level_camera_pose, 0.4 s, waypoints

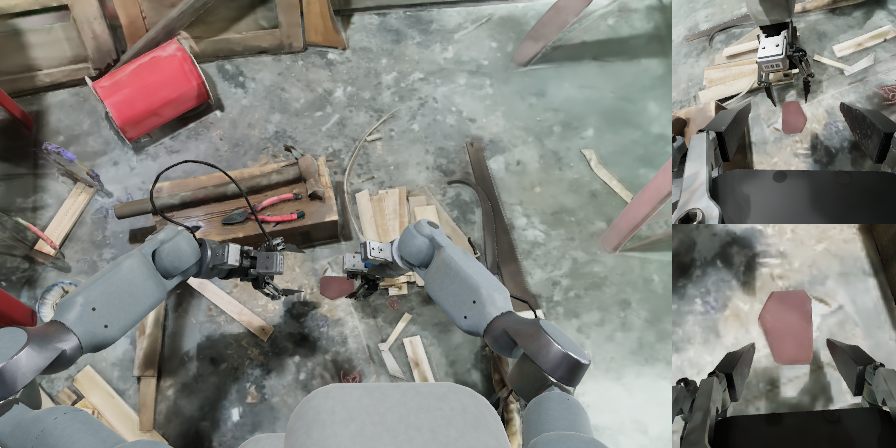R 38 1411 419, -48 88 0, -1 0 100, 69. L -62 1233 390, 75 65 10, -2 18 -98, 80. Camera 1441, 1 93 37, 100 -1 0
R510853355452588500499500600069 L484808347575565510498518402080

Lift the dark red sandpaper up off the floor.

R508857355451586491483500599069 L485808347575565510498518402080
